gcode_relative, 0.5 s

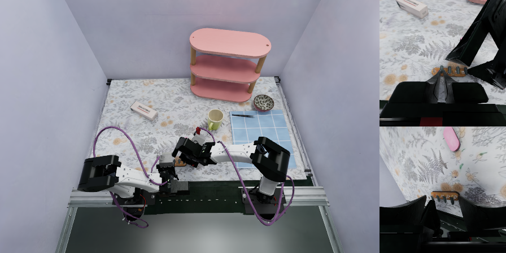R 181 87 48, 46 40 -79, -24 -81 -54, 88. L 151 142 51, 94 3 -35, 5 -100 3, 7. Camera -177 29 949, 51 1 -86, 0 -100 -1

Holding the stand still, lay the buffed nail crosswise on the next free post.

T1 G91 G1 X0.0 Y0.0 Z0.0 A0.0 B0.0 C0.0 S88.2
T2 G91 G1 X0.2 Y0.9 Z-0.1 A0.3 B0.0 C-0.1 S1.6
